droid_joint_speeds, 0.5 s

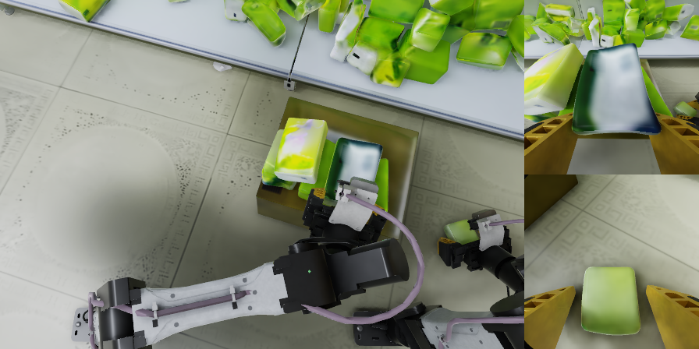R joints -64 96 37 -24 -41 -79, 208 -487 18, 63 21 -75, 31 -95 -1, 93. L joints -78 116 111 -45 -47 -44, 229 -156 258, 81 -26 -53, -29 -96 3, 76. Camera 64 -10 891, 32 1 -95, 1 -100 0

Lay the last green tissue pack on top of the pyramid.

[0.00, 0.00, 0.00, 0.00, 0.01, 0.00, 0.00, 0.00, 0.00, 0.00, 0.00, 0.00, 0.00, 0.62]
